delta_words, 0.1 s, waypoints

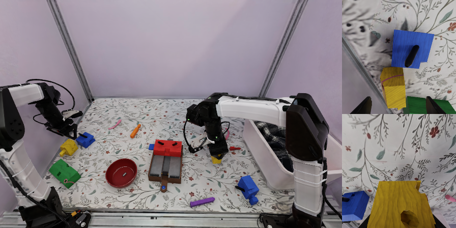R 189 552 416, 28 96 2, -6 0 100, 60. L -479 554 510, 7 100 4, 93 -5 -36, 70. Camera 649, 0 64 77, 100 1 0

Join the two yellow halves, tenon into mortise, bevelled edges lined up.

R right 0 tipaway 0 close 41 L left 14 down 5 near 5 tipnear 2 ccw 2 tipleft 3 close 1
